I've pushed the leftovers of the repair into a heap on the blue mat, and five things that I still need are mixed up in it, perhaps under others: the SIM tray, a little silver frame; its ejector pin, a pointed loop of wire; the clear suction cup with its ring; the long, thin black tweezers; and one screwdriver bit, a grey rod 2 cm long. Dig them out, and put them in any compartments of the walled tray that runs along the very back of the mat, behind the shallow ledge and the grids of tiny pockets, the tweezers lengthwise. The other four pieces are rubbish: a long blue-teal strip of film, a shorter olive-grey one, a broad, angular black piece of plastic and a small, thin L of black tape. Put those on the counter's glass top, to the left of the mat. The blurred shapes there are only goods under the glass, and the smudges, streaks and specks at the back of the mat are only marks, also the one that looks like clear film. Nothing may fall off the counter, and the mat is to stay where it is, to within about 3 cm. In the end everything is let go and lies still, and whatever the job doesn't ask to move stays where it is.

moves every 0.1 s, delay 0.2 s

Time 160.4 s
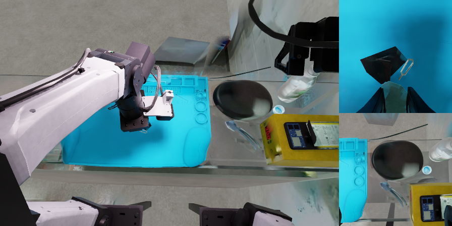C566 R560564300500589546600502496098 L477626296500600502517502401023

L459504492498499500500
L458504491498499500500
L459504490497499500500
L460505490497499500500
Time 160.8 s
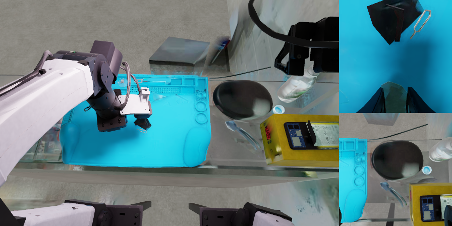C566 R560564300500589546600502496098 L462626296499600502524502403023

L461505490497500500500
L461504490497500500500
L461504491498500500500
L461504493498500499500
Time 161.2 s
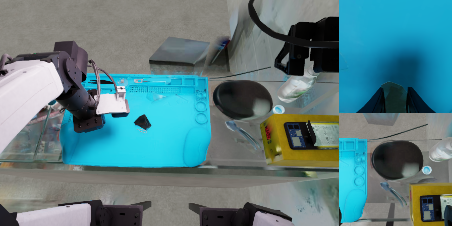C566 R560564300500589546600502496098 L448626295499600502530502404023

L460503495498499499500
L460503497498499499500
L461504497497499499500
L462505496497500499500
